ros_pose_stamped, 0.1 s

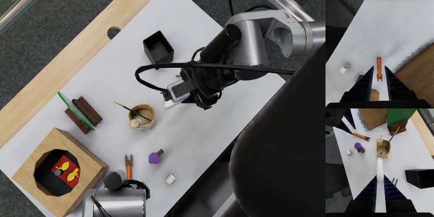R 254 -100 134, 17 47 -86, 94 -34 0, 20. L 198 182 39, 0 1 -100, 71 71 1, 35. Camera 176 60 995, 11 -12 -99, -74 -68 0
right_pose: {position: {x: 0.2543, y: -0.1000, z: 0.1344}, orientation: {x: -0.791, y: -0.554, z: -0.214, w: 0.150}}
right_gripper: {position: 0.0197}
left_pose: {position: {x: 0.1981, y: 0.1816, z: 0.0392}, orientation: {x: -0.383, y: -0.924, z: -0.004, w: 0.001}}
left_gripper: {position: 0.0350}

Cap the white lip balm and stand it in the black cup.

right_pose: {position: {x: 0.2545, y: -0.0999, z: 0.1345}, orientation: {x: -0.791, y: -0.554, z: -0.214, w: 0.150}}
right_gripper: {position: 0.0000}
left_pose: {position: {x: 0.1793, y: 0.1575, z: 0.0462}, orientation: {x: -0.472, y: -0.880, z: 0.047, w: -0.026}}
left_gripper: {position: 0.0401}
